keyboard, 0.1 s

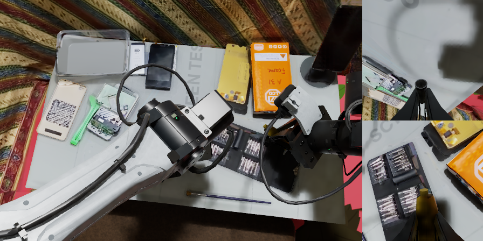R 192 600 141, -50 84 22, 65 19 74, 20. L -63 587 114, -27 94 20, 13 25 -96, 9. Camera 663, -1 96 28, 100 1 0

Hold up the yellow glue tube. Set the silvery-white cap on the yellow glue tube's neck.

R> a24 r4 s4 i1 q4 j3 x7 L> a5 r7 s3 i3 e3 j5 x7
